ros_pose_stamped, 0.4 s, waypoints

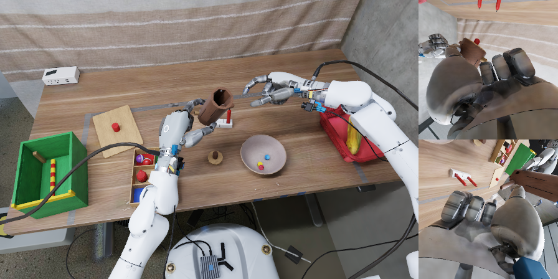R 563 -133 262, -19 85 -48, -97 -7 25, 50, tips -54 -133 235, -52 -195 236, -20 -142 134, 1 -143 131, 21 -149 124. L 534 7 249, 49 -73 -48, 86 31 41, 57, tips -71 133 220, -72 204 221, -32 149 122, -11 150 120, 9 156 113. Camera 68 86 850, 53 -10 -84, -18 -98 0
right_pose: {position: {x: 0.5630, y: -0.1334, z: 0.2619}, orientation: {x: -0.586, y: 0.631, z: 0.438, w: 0.257}}
right_gripper: {position: 0.0498}
right_thumb: {thumb_x: -0.0541, thumb_y: -0.1328, thumb_z: 0.2349}
right_index: {index_x: -0.0517, index_y: -0.1947, index_z: 0.2358}
right_middle: {middle_x: -0.0200, middle_y: -0.1425, middle_z: 0.1344}
right_ring: {ring_x: 0.0012, ring_y: -0.1428, ring_z: 0.1311}
right_little: {little_x: 0.0207, little_y: -0.1489, little_z: 0.1237}
left_pose: {position: {x: 0.5337, y: 0.0069, z: 0.2489}, orientation: {x: 0.574, y: 0.641, z: -0.125, w: 0.494}}
left_gripper: {position: 0.0572}
left_thumb: {thumb_x: -0.0709, thumb_y: 0.1332, thumb_z: 0.2205}
left_index: {index_x: -0.0725, index_y: 0.2042, index_z: 0.2205}
left_middle: {middle_x: -0.0317, middle_y: 0.1490, middle_z: 0.1224}
left_ring: {ring_x: -0.0106, ring_y: 0.1504, ring_z: 0.1197}
left_little: {little_x: 0.0092, little_y: 0.1564, little_z: 0.1127}

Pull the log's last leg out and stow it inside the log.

right_pose: {position: {x: 0.5713, y: -0.1249, z: 0.2646}, orientation: {x: -0.537, y: 0.616, z: 0.523, w: 0.244}}
right_gripper: {position: 0.0490}
right_ring: {ring_x: 0.0011, ring_y: -0.1429, ring_z: 0.1310}
left_pose: {position: {x: 0.5288, y: 0.0124, z: 0.2633}, orientation: {x: 0.565, y: 0.627, z: -0.138, w: 0.518}}
left_gripper: {position: 0.0140}
left_thumb: {thumb_x: -0.0710, thumb_y: 0.1331, thumb_z: 0.2205}
left_index: {index_x: -0.0724, index_y: 0.2040, index_z: 0.2205}
left_little: {little_x: 0.0091, little_y: 0.1565, little_z: 0.1125}
